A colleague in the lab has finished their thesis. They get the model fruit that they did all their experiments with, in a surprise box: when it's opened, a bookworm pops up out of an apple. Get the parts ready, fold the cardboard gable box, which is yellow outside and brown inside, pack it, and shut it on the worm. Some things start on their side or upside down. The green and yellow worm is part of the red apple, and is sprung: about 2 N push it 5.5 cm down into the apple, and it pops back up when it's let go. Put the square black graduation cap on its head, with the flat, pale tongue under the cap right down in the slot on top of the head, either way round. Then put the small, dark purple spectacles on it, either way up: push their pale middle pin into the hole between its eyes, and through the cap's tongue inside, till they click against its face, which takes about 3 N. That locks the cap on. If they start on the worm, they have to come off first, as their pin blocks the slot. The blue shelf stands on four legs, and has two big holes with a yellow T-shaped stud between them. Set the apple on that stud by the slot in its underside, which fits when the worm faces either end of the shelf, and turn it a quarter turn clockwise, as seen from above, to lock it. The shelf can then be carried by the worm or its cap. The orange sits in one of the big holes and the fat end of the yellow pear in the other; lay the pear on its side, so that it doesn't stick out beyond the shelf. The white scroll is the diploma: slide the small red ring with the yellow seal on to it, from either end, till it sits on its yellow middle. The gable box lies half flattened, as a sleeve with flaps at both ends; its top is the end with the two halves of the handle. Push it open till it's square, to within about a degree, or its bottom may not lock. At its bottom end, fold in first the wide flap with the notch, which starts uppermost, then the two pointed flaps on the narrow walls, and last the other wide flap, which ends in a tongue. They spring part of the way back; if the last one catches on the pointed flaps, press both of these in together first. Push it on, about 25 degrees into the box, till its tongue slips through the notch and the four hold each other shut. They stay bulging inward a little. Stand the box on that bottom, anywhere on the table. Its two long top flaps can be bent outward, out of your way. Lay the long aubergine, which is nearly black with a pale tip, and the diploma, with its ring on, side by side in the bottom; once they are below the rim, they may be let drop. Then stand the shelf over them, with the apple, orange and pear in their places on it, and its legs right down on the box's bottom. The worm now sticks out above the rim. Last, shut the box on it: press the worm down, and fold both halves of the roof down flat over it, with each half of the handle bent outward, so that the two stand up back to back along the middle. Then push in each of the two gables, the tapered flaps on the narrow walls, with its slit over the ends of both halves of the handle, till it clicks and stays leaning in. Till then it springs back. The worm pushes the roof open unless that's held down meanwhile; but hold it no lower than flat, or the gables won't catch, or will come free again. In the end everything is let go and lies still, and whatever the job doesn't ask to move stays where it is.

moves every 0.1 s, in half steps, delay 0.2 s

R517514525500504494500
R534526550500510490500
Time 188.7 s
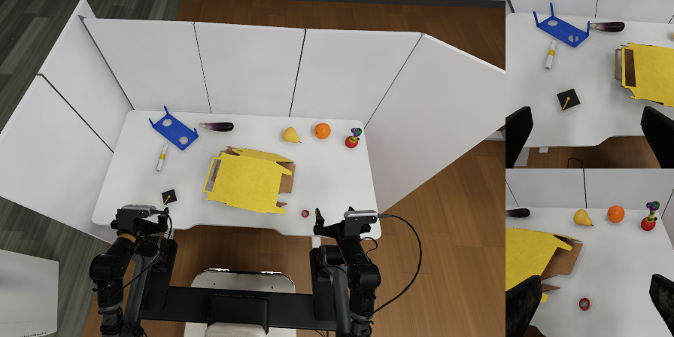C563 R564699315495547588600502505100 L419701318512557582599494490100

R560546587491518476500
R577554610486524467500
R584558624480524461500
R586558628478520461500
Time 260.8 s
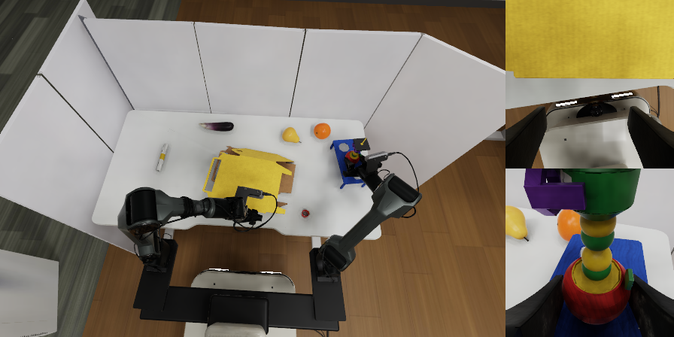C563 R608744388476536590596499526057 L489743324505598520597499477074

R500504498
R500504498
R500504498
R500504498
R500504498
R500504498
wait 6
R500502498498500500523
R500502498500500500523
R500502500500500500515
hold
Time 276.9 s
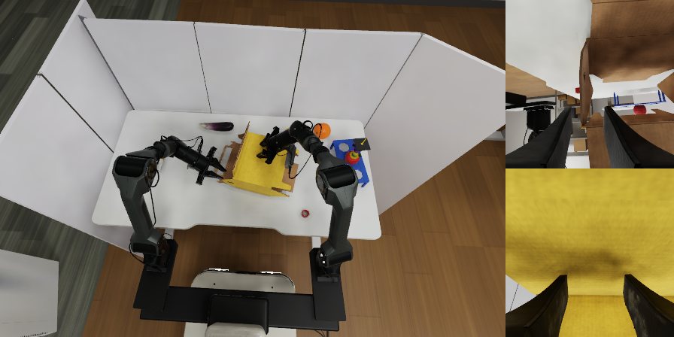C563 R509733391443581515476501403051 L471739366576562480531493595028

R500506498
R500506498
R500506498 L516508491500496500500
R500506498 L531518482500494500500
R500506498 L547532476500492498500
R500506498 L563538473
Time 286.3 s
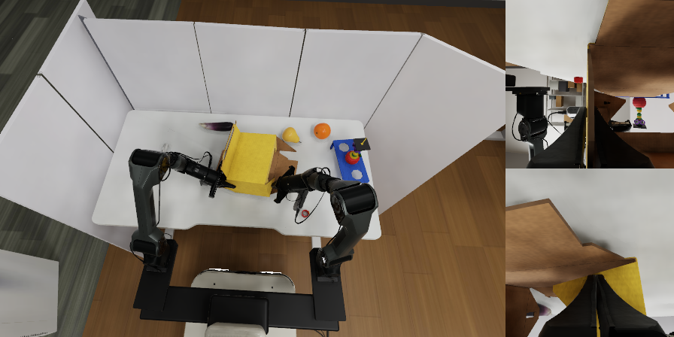C563 R522751359450583525457501410000 L483751357587544478524500597002

R492500506 L502500494
R494500504 L502500496
R496500502
hold
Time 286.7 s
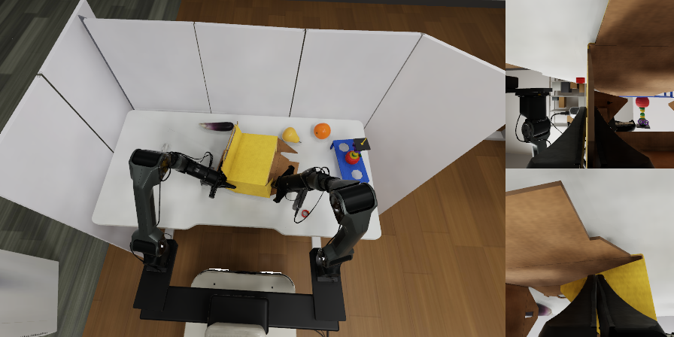C563 R522751359450583525456501410000 L483751357587544477526499597002

hold
R533482518
R566464539
R584452572
R582448590
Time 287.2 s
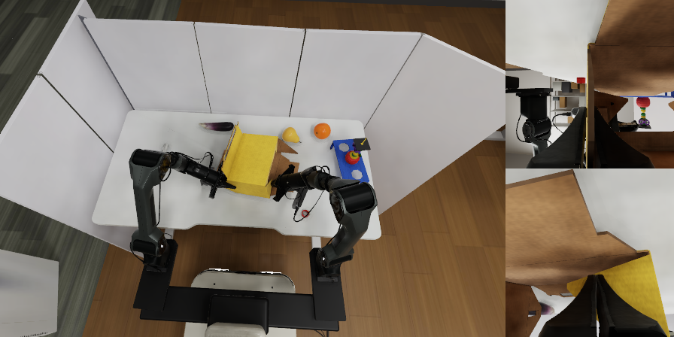C563 R527748365449582527454501411000 L483751356586544476527499596002

R573450603 L496498504
R571460603498496496500 L496500504
R569466603496496496500 L498500504
R569468603496496496500 L498500502
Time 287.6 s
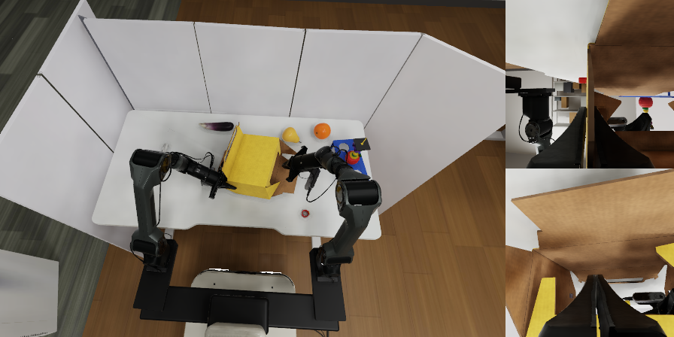C563 R537740382449581529455503411000 L483751356586544476528499596002

R557494595494496498500 L498498502
R544520584494498498500
R522552537494498498500
R506570496494498498500
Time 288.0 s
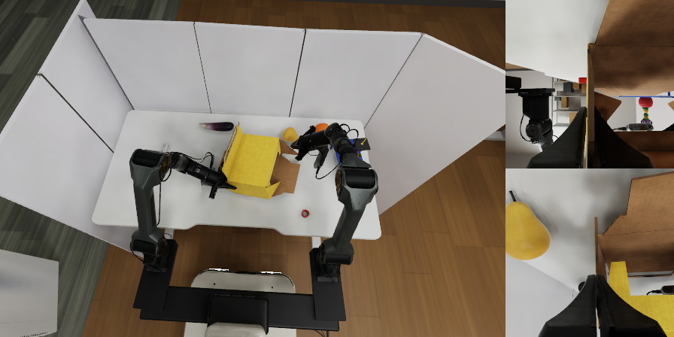C563 R545737401449581529455503411000 L483751356586544476528499596002

R494562452
R487548431
R463532434
R441514447
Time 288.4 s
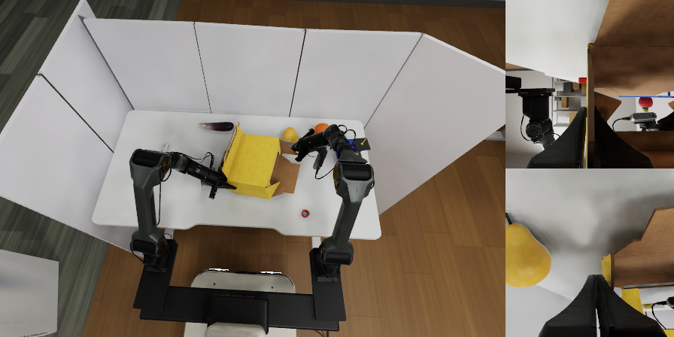C563 R545748397449582525455499411000 L483751356586544476528499596002

R422510468
R415510480
R441504491
R470500491
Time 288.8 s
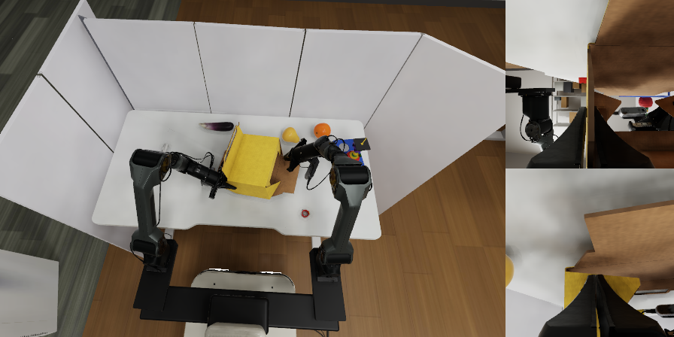C563 R534751391449582526456501410000 L483751356586544476527499596002

R520488465
R555474441
R580466418500498504500
R590464406504498508500
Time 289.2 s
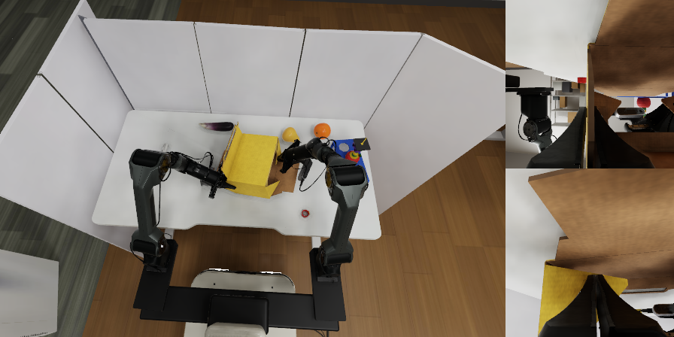C563 R532750388450582526455501411000 L483751356587544476526500596002

R589474394507496514500
R585482386509496518500
R565520401509494516500
R546554418507494512500
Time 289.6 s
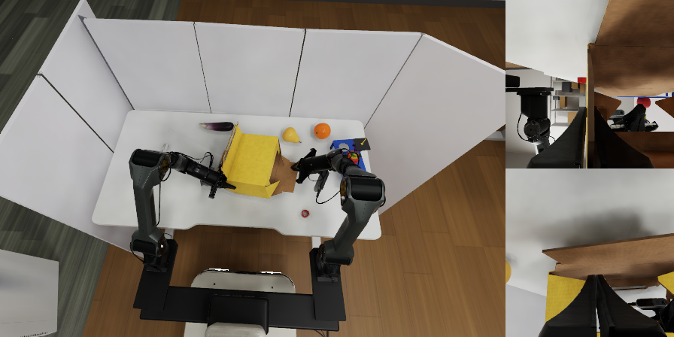C563 R548745372445579528454500411000 L483751356587544476526500596002

R525584441504494506500
R512604453502496504500
R509574470
R507540482
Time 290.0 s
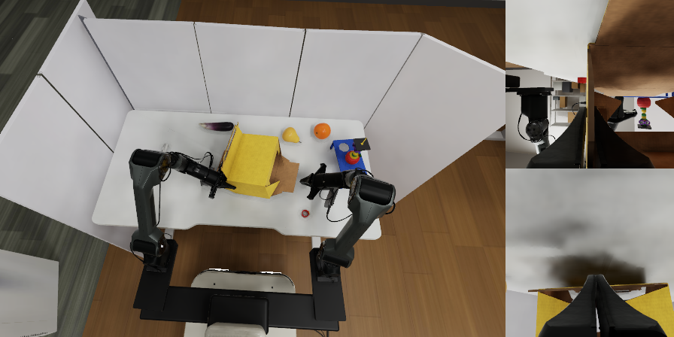C563 R553756362440575529456500410000 L483751356587544476527500596002

R504512490
R501504488
R501504488
R501504486
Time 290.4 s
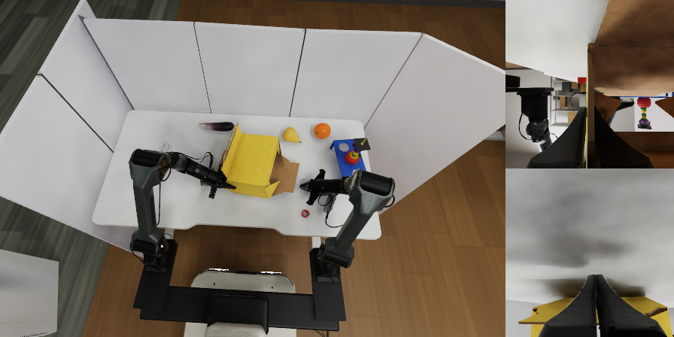C563 R554761361441575530456501410000 L483751356587544476527500596002

R502504490
R500502492
R500500496
hold
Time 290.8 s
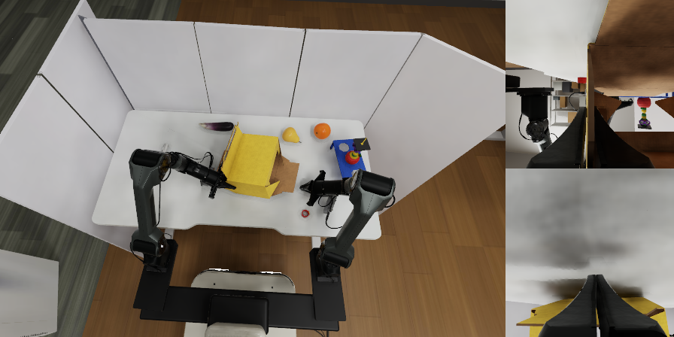C563 R554761360440575530456501410000 L483751356587544476527500596002

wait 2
R472502501
R444502503
R438484507
R450464510
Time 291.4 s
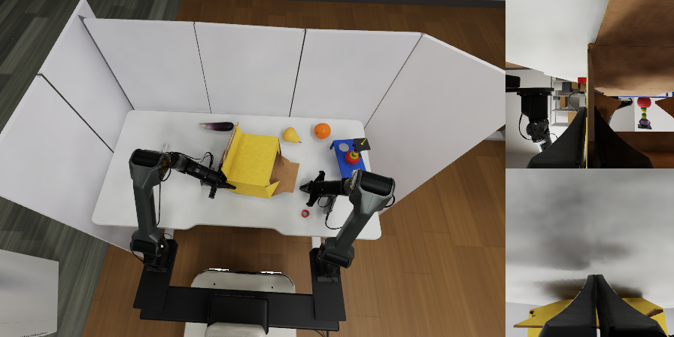C563 R551762359440575529457500410000 L483751356587544476527499596002

R465448514
R469442514
R467442514
R459440516
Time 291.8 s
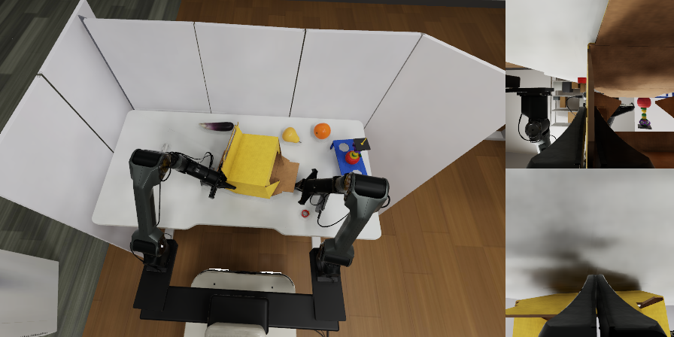C563 R545756361441575529455500411000 L483751356587544476527499596002

R457444520
R453446522
R449454524
R445460525
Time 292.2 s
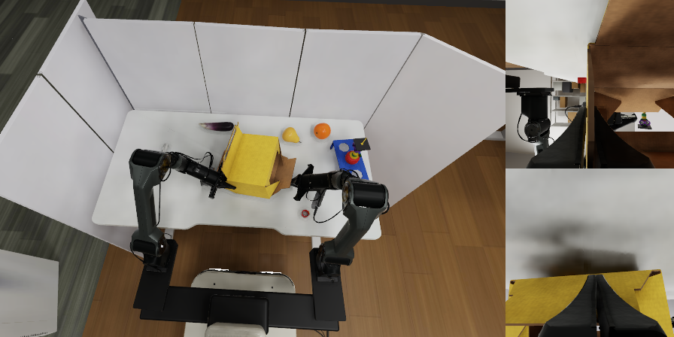C563 R538749362441575528456499410000 L483751356587544476527499596002

R439470525
R435478525
R437488525
R439498525
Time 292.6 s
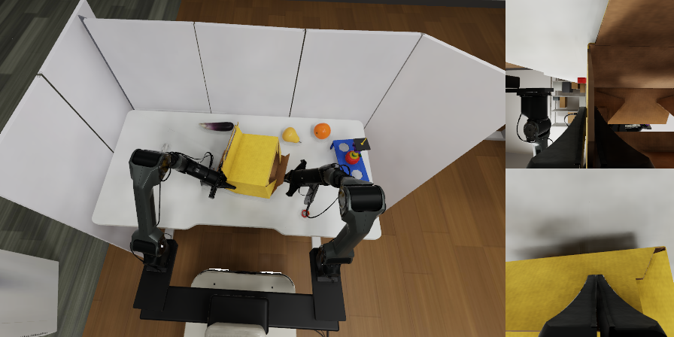C563 R530745365442576528457500410000 L483751356587544477527499596002

R445504525
R449506522502502506500
R451502520
R451500520
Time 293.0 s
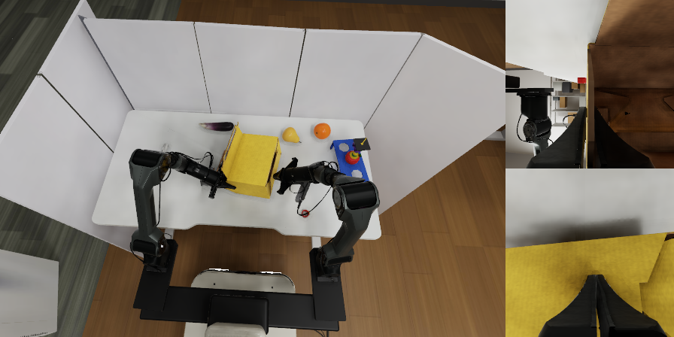C563 R523747367442576529456501410000 L483751357587544477526499596002

R445498519 L502500496
R439496515500496506500 L504500494
R448492510498496506500 L506500492
R460488506500498508500 L506500490
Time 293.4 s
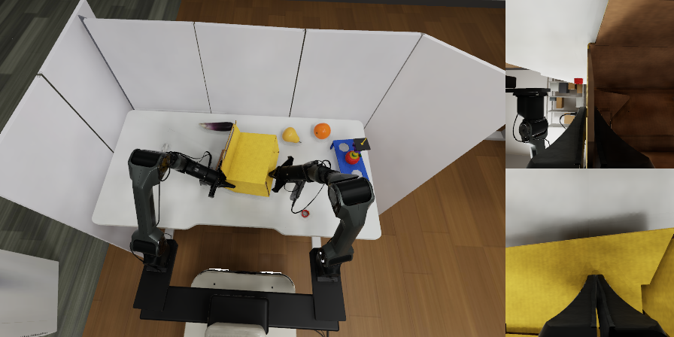C563 R518748370443577531455503411000 L482751358587545478524500597002

R492472496500498508500 L506500492
R523464487500498506500 L506500492
R545456478 L504500492
R559452475
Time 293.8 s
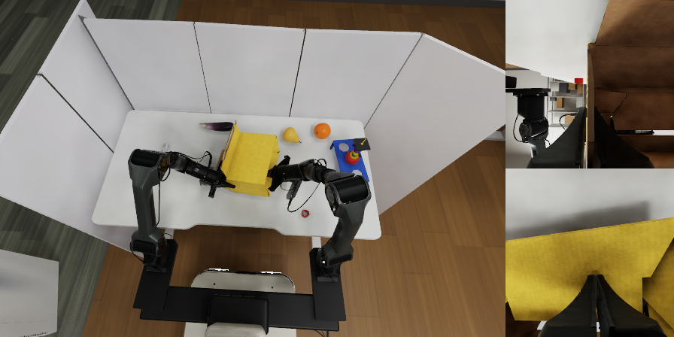C563 R518747370442576531455501411000 L483751357586545477526499597002

R563454475 L494502502
R563454475 L494504504
R565456473 L494504506
R565456471 L494504506
